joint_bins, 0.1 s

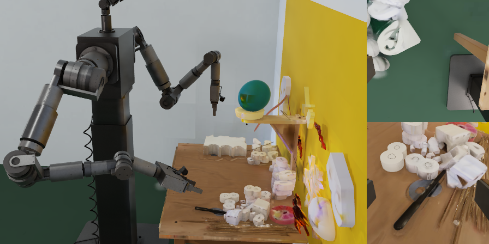R joints 79 -42 -92 -111 52 31 -13, 417 -409 119, 83 30 -48, 39 -92 10, 71. L joints -116 -88 104 -110 -13 134 -20, 456 410 141, 1 -4 -100, -2 -100 4, 80. Camera 522 -1838 896, -10 93 -34, 99 10 0

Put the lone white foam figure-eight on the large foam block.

154 141 104 140 165 132 99 203 128 128 128 128 128 128 128 255
